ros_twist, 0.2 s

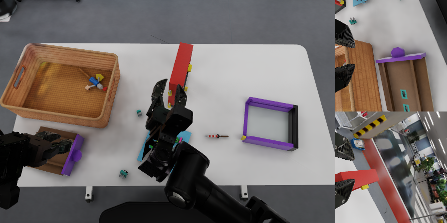R 497 -24 243, 95 -15 -26, -24 -90 -37, 35. L 347 297 161, 47 -16 -87, 34 94 0, 31. Camera 146 -6 872, 39 -1 -92, 2 -100 2

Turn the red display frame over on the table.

right_twist: {linear: {x: 0.013, y: -0.037, z: 0.025}, angular: {x: 0.63, y: -0.02, z: 0.22}}
right_gripper: {position: 0.036}
left_twist: {linear: {x: 0.000, y: 0.000, z: 0.000}, angular: {x: 0.00, y: 0.00, z: 0.00}}
left_gripper: {position: 0.031}
